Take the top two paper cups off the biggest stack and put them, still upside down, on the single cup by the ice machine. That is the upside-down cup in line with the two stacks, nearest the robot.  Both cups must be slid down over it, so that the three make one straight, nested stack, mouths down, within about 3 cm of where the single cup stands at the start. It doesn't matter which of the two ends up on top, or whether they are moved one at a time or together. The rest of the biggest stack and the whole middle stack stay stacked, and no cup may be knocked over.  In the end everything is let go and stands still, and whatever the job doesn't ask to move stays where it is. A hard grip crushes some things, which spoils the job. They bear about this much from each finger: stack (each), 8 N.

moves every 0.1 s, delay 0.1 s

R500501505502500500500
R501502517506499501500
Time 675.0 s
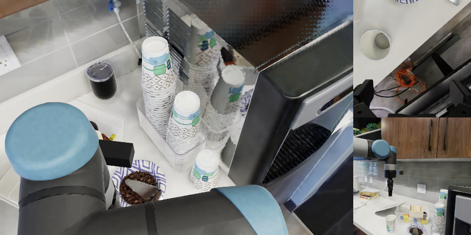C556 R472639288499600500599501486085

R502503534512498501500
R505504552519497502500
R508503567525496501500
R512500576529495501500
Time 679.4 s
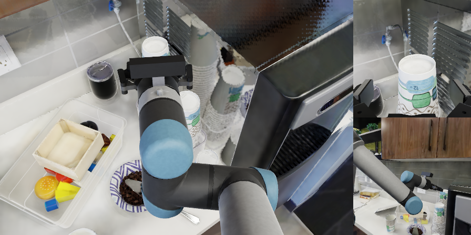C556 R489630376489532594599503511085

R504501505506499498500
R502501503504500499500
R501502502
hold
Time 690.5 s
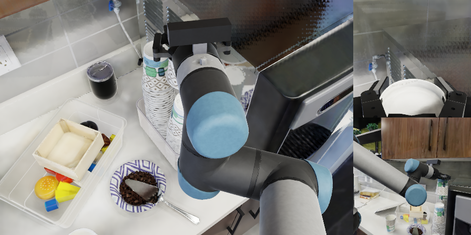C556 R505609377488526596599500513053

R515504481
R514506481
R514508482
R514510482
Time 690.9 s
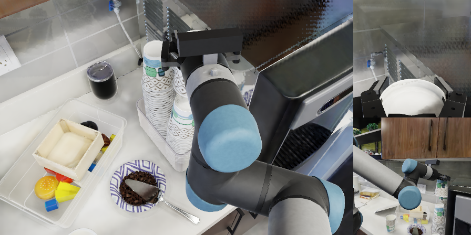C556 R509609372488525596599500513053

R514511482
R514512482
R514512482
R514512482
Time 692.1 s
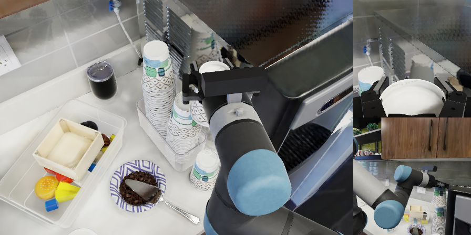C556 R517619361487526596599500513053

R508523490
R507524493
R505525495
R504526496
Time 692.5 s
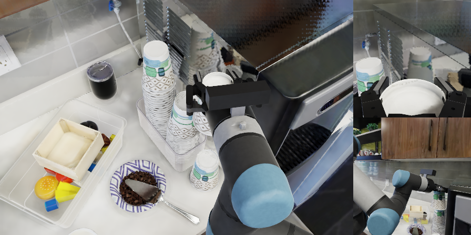C556 R519623359487526596599500513053

R503527497
R502528498
R502528498
R502528498
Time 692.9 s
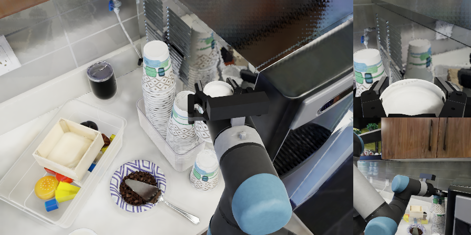C556 R520629358487526596599500513053

R502527498
R502527499
R501528499
R501528500
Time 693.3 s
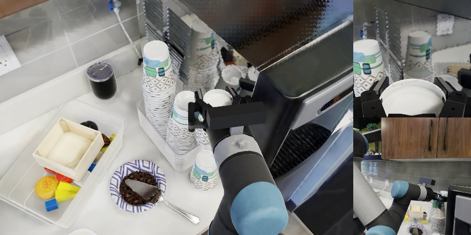C556 R520635357487526596599500513053

R501528500
R501528500
R501528500
R500528500
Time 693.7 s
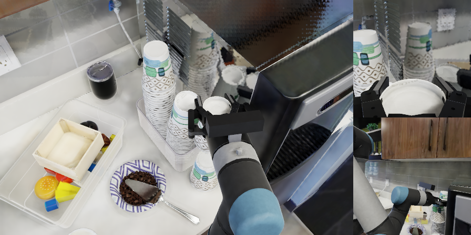C556 R520641357487526596599500513053

R500528500
R500528500
R500528500
R500528499
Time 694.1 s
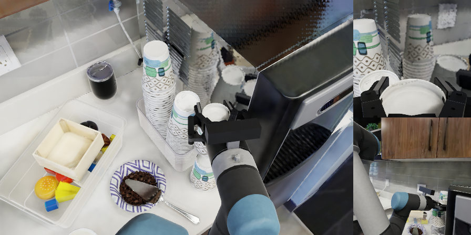C556 R520647358487526596599500513053

R500528499
R500528499
R500528499
R500528500
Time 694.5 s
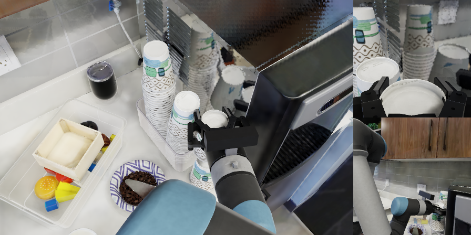C556 R520653357487526596599500513053

R500527500
R500527500
R500527500
R500528499
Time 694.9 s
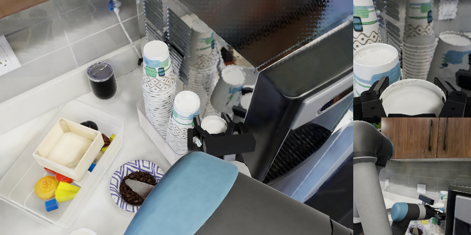C556 R520659358487526596599500513053

R500528499
R500528499
R500528499
R500528500
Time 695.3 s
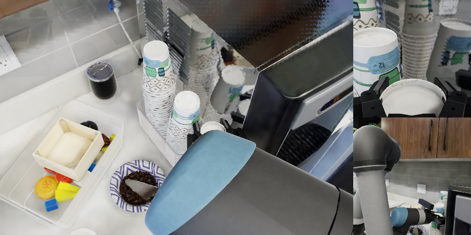C556 R520665357487526596599500513053

R500527500
R500527500
R500527500
R500527500
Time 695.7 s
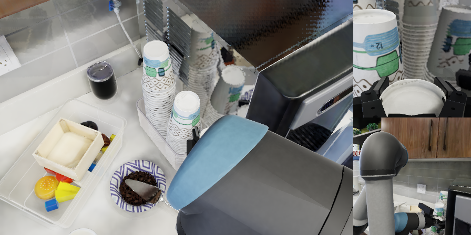C556 R520671357487526596599500513053

R500527500
R500527500
R500527500
R500525500
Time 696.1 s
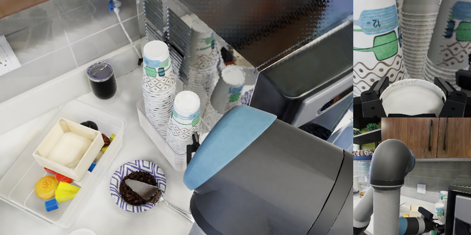C556 R520676357487526596599500513053

R500524500
R500522500
R500520500
R500518500
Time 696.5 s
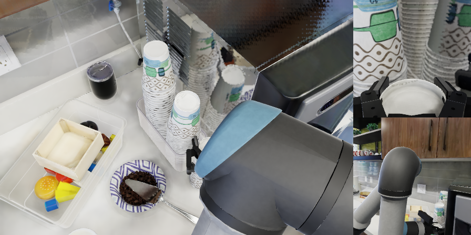C556 R520682357487526596599500513053

R499517500
R499515500
R499514500
R500513500
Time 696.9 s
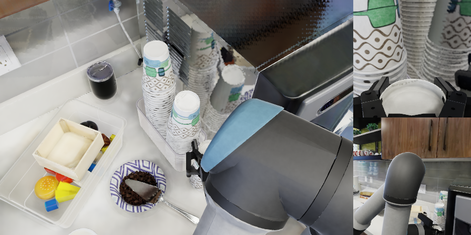C556 R520685358487526596599500513053

R500512500
R500511500
R500510500
R500509500
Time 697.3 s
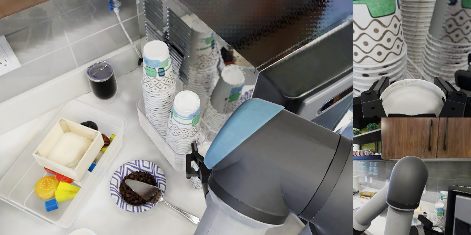C556 R520687358487526596599500513053

R500509500
R500508500
R500508500
R499507500
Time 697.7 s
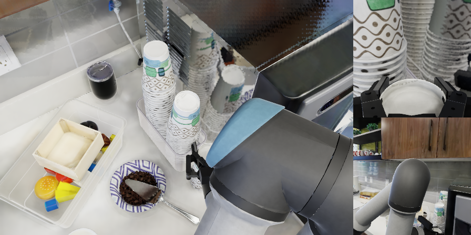C556 R520689358487526596599500513053

R499507500
R499507500
R500507500
R500507500
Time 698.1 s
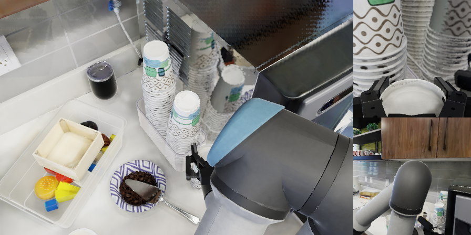C556 R520690358487526596599500513053

R500507500
R500507500
R500507500
R500507500
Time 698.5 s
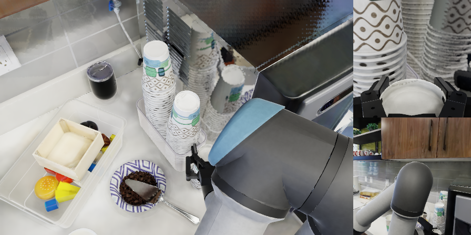C556 R520691358487526596599500513053

R500506500
R499505499
R499504499
R499503499
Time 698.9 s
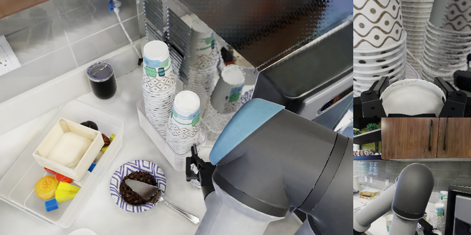C556 R520692358487526596599500513053

R500503500
hold
hold
hold
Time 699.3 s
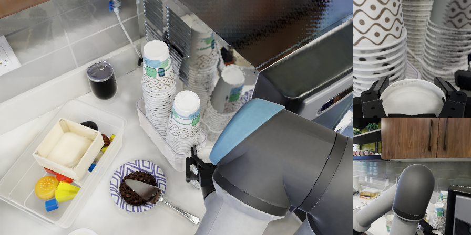C556 R520693358487526596599500513053

hold
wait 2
R500499500500500500515
R500499499500500500515
R500499499500500500515
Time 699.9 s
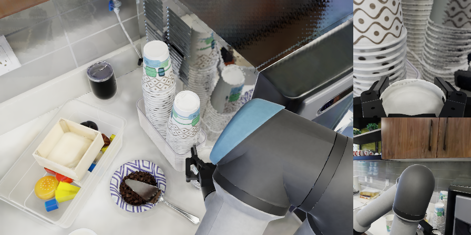C556 R520693358487526596599500513053

R500499499501500500515
hold
hold
hold
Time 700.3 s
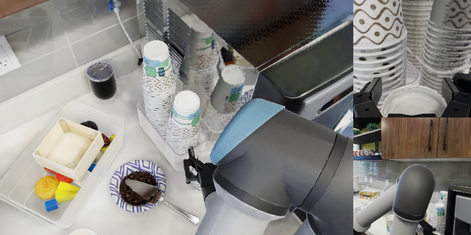C556 R520693358487526596599500514068

hold
hold
R500495500
R500489500
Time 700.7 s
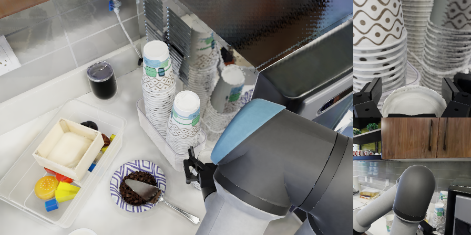C556 R520692357487525596599500514068

R500483500
R500478500
R500475500
R500474500
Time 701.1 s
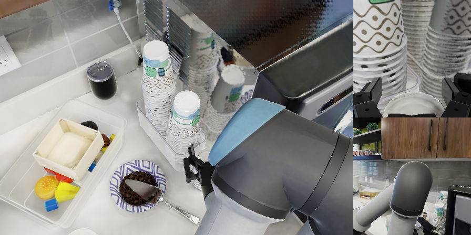C556 R520690357487526596599500513068

R500473500
R500474500
R500474500
R500474499
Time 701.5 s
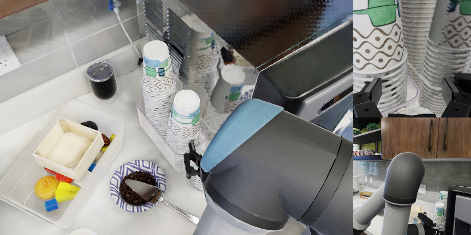C556 R520684357487526596599500513068

R500473499
R500473499
R500473499
R500473499
